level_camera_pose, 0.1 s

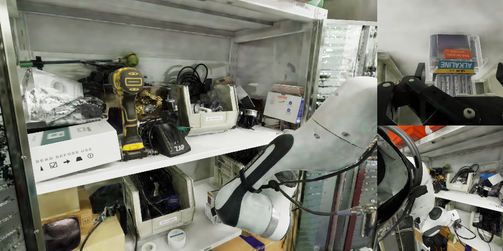R 129 475 713, -33 71 62, -89 -1 -46, 89. Camera 527, 0 22 98, 100 -1 0
R532619428467571562411499454089

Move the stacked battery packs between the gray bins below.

R538610419469571563410500455089
